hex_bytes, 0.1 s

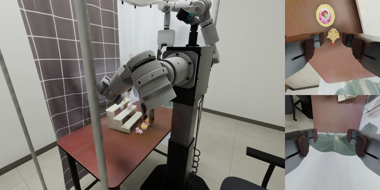R 208 160 1343, -2 100 -3, -80 0 60, 101. L 48 604 1032, 9 99 6, -56 0 83, 69. Camera 651, 0 34 94, 100 0 0

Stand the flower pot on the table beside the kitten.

80080080080080080000081F8406FA7F380079852C
